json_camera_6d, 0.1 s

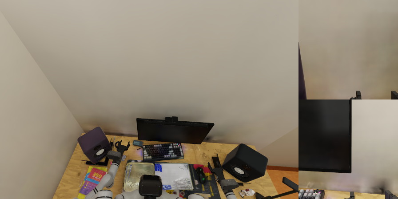R 500 501 1020, -7 -52 85, 100 -6 5, 62. L -211 370 1128, 18 -53 83, 98 15 -12, 62. Camera 1289, 2 -68 -73
{"right": {"position": [0.500, 0.501, 1.020], "rotation": [-0.028, -0.854, -0.520, 0.997, -0.062, 0.048], "gripper": 0.062}, "left": {"position": [-0.211, 0.370, 1.128], "rotation": [0.065, -0.836, -0.544, 0.981, 0.153, -0.117], "gripper": 0.062}}

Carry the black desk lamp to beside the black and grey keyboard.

{"right": {"position": [0.527, 0.515, 1.004], "rotation": [0.004, -0.855, -0.518, 0.999, 0.022, -0.029], "gripper": 0.062}, "left": {"position": [-0.211, 0.370, 1.128], "rotation": [0.065, -0.836, -0.544, 0.981, 0.153, -0.117], "gripper": 0.062}}
